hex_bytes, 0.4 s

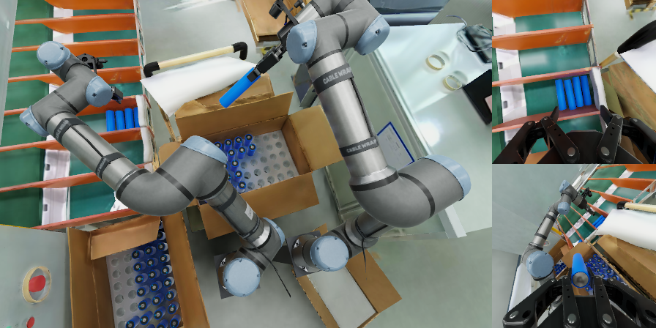R 79 531 472, -67 65 -35, 19 61 77, 35. L -456 844 557, 2 98 20, 100 -4 9, 88. Camera 1083, 11 93 35, 99 -11 0

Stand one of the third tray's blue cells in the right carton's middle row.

800800800800800800FFE756619AF581F7006FF001
